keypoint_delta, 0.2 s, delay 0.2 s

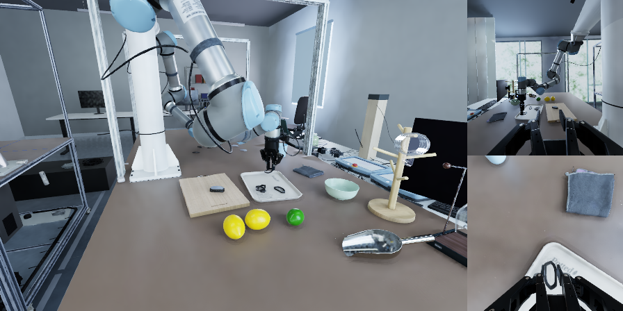R 196 414 1085, 2 100 5, 68 3 -73, 30. L -154 185 1447, 29 0 -96, -96 0 -29, 46. Camera 464, 0 31 95, 100 0 0

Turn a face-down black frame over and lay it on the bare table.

R452486549527483545493486598 L500500500495500499504500502
